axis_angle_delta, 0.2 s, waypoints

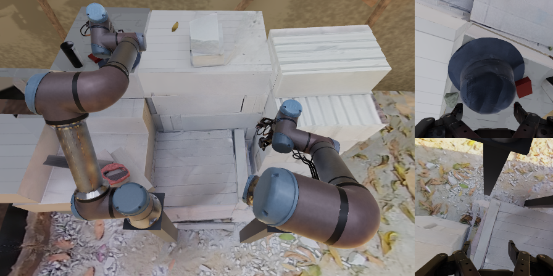R 301 -267 578, 0 0 -100, -27 96 0, 66. L 809 548 749, 51 20 -83, -35 94 0, 87. Camera -199 48 1537, 49 -1 -87, 2 -100 2

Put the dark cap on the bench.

right position: 0.0 0.0 0.0; gripper: 6.6
left position: 1.2 0.6 -1.5; rotation: -0.30 0.38 -0.88 0.1
